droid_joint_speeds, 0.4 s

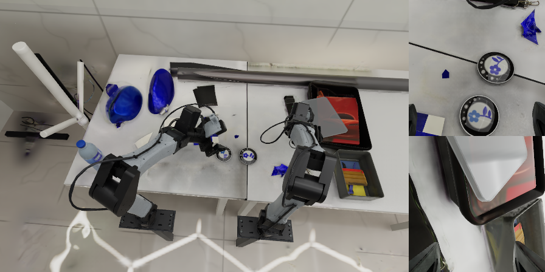R joints -13 98 63 -26 41 -18, 353 -424 110, 21 -72 -66, -19 -70 69, 61. L joints -27 84 52 -12 34 28, 301 -32 155, 28 -77 -57, -94 -34 0, 93. Camera -137 0 931, 50 3 -87, 8 -100 0

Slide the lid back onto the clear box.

[0.39, 0.10, -0.25, 0.74, 0.40, -0.60, 0.47, 0.00, 0.00, 0.00, 0.00, 0.00, 0.00, 0.05]
